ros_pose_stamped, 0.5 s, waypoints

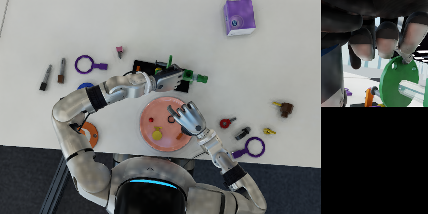R 218 -43 105, 37 48 -79, -54 -59 -60, 38, tips -14 -72 126, -14 -123 125, -1 -82 78, 13 -84 74, 29 -88 66. L 341 -7 132, 52 5 -85, -4 -100 -8, 8, tips 23 80 129, 20 101 128, 20 80 83, 32 82 74, 44 86 63. Camera 132 -11 899, 12 2 -99, 13 -99 0
right_pose: {position: {x: 0.2183, y: -0.0428, z: 0.1046}, orientation: {x: -0.886, y: 0.335, z: -0.090, w: 0.307}}
right_gripper: {position: 0.0376}
right_thumb: {thumb_x: -0.0143, thumb_y: -0.0720, thumb_z: 0.1259}
right_index: {index_x: -0.0143, index_y: -0.1225, index_z: 0.1247}
right_middle: {middle_x: -0.0013, middle_y: -0.0823, middle_z: 0.0778}
right_ring: {ring_x: 0.0131, ring_y: -0.0844, ring_z: 0.0735}
right_little: {little_x: 0.0285, little_y: -0.0884, little_z: 0.0663}
left_pose: {position: {x: 0.3405, y: -0.0066, z: 0.1319}, orientation: {x: -0.962, y: 0.029, z: -0.268, w: 0.034}}
left_gripper: {position: 0.0081}
left_thumb: {thumb_x: 0.0226, thumb_y: 0.0802, thumb_z: 0.1292}
left_index: {index_x: 0.0195, index_y: 0.1008, index_z: 0.1280}
left_middle: {middle_x: 0.0195, middle_y: 0.0801, middle_z: 0.0825}
left_ring: {ring_x: 0.0321, ring_y: 0.0824, ring_z: 0.0742}
left_little: {little_x: 0.0443, little_y: 0.0858, little_z: 0.0632}

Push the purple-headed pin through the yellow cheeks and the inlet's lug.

right_pose: {position: {x: 0.2487, y: 0.0260, z: 0.0644}, orientation: {x: -0.925, y: 0.227, z: -0.247, w: 0.178}}
right_gripper: {position: 0.0402}
right_thumb: {thumb_x: -0.0141, thumb_y: -0.0728, thumb_z: 0.1257}
right_index: {index_x: -0.0141, index_y: -0.1218, index_z: 0.1247}
right_ring: {ring_x: 0.0131, ring_y: -0.0844, ring_z: 0.0734}
left_pose: {position: {x: 0.3407, y: -0.0066, z: 0.1319}, orientation: {x: -0.962, y: 0.029, z: -0.269, w: 0.034}}
left_gripper: {position: 0.0000}
left_index: {index_x: 0.0195, index_y: 0.1007, index_z: 0.1279}
